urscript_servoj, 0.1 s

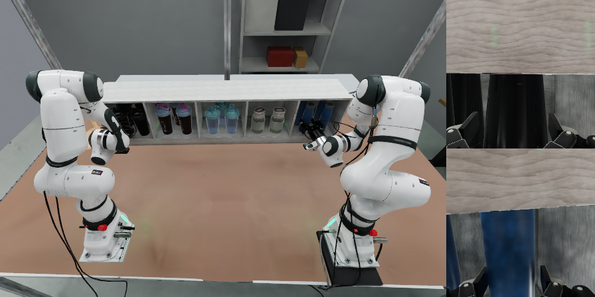R joints -15 37 8 -136 155 88 -1, 653 -489 151, 95 28 16, -29 96 0, 67. L joints -1 28 16 -142 -165 107 -10, 614 655 118, 99 3 -15, -3 100 0, 87. Camera -441 -3 967, 71 2 -70, 2 -100 -1
servoj([-0.2676, 0.6409, 0.1439, -2.3813, 2.7136, 1.5412, -0.0184]) # right
rq_move(63) # right
servoj([-0.0106, 0.4889, 0.2851, -2.4825, -2.8757, 1.8645, -0.1826]) # left
rq_move(4) # left

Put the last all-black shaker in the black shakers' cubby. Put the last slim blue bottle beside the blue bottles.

servoj([-0.2700, 0.6153, 0.1452, -2.3844, 2.7131, 1.5452, -0.0127]) # right
rq_move(65) # right
servoj([-0.0031, 0.4686, 0.2861, -2.4861, -2.8762, 1.8547, -0.1911]) # left
rq_move(3) # left
